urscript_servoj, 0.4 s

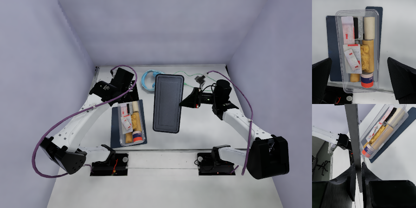R joints 9 70 40 15 -71 34, 242 -97 251, 16 98 -9, 65 -17 -74, 9. L joints -30 74 80 -63 -24 -33, 278 204 246, 63 11 -77, 18 -98 1, 95. Camera -114 37 846, 51 0 -86, 0 -100 0
servoj([0.1547, 1.2137, 0.7018, 0.2562, -1.2369, 0.5849]) # right
rq_move(230) # right
servoj([-0.5239, 1.3000, 1.4015, -1.1007, -0.4156, -0.5760]) # left
rq_move(2) # left

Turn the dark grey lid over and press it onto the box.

servoj([0.2175, 1.0478, 0.6453, 0.1799, -1.1662, -0.4625]) # right
rq_move(255) # right
servoj([-0.5203, 1.2930, 1.3881, -1.0865, -0.4436, -0.5747]) # left
rq_move(1) # left
